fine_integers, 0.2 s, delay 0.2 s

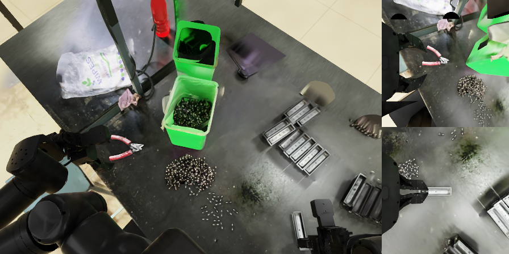R 366 -278 32, -1 0 -100, 70 -71 -1, 8. L 131 421 91, 28 -6 -96, -52 -85 -10, 74. Camera 145 39 991, 27 24 -93, 67 -74 0
36617,-27825,3229,-29032,-11905,97,831,13075,42056,9094,-29619,8552,-4542,7409

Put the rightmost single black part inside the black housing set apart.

36663,-27642,3396,-29037,-11930,12,2120,13084,42053,9097,-29619,8565,-4532,7470
